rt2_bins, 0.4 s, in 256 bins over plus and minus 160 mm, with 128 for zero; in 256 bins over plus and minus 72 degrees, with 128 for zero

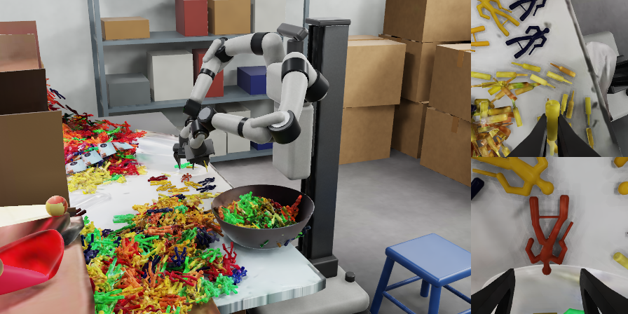R 318 -288 51, 1 0 -100, 92 -38 1, 51. L 318 -25 157, -38 -44 -81, -91 30 27, 8. Camera 853 1689 836, -33 -88 -34, -93 36 0

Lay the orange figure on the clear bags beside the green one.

0 126 131 105 128 128 128 104 128 128 128 128 128 128 250
